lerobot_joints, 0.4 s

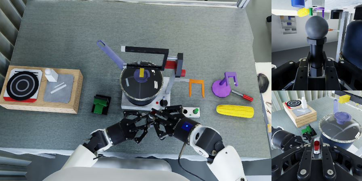R joints 1 -30 18 -125 50 -20 50, 331 -91 221, 50 71 -49, 81 -58 -1, 15. L joints -3 3 -33 -78 93 31 -18, 331 -86 146, 43 -90 7, 90 44 0, 26. Camera 122 -36 988, 36 1 -93, 4 -100 0
{"right_j1.pos": 0.8, "right_j2.pos": -29.6, "right_j3.pos": 18.2, "right_j4.pos": -124.9, "right_j5.pos": 49.6, "right_j6.pos": -20.3, "right_j7.pos": 50.0, "right_grip.pos": 17, "left_j1.pos": -3.0, "left_j2.pos": 2.6, "left_j3.pos": -33.3, "left_j4.pos": -78.1, "left_j5.pos": 92.9, "left_j6.pos": 31.3, "left_j7.pos": -18.3, "left_grip.pos": 30}

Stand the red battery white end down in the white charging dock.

{"right_j1.pos": -0.4, "right_j2.pos": -30.1, "right_j3.pos": 17.6, "right_j4.pos": -127.0, "right_j5.pos": 47.3, "right_j6.pos": -18.6, "right_j7.pos": 52.8, "right_grip.pos": 8, "left_j1.pos": -3.0, "left_j2.pos": 2.6, "left_j3.pos": -33.3, "left_j4.pos": -78.1, "left_j5.pos": 92.9, "left_j6.pos": 31.3, "left_j7.pos": -18.3, "left_grip.pos": 0}
